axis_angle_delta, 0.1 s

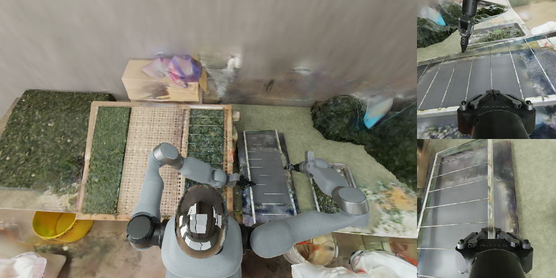R 497 -503 95, 37 24 -89, 2 -97 -26, 14. L 379 -299 87, 13 -83 -55, -99 -6 -14, 3. Camera -128 -16 1388, 54 2 -84, 5 -100 1

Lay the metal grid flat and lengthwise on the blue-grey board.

right position: -0.3 -0.6 -1.6; rotation: -0.31 0.74 -0.60 1.0; gripper: 0.0
left position: -0.2 -0.4 -1.1; rotation: -0.45 0.05 -0.89 0.6; gripper: 0.0
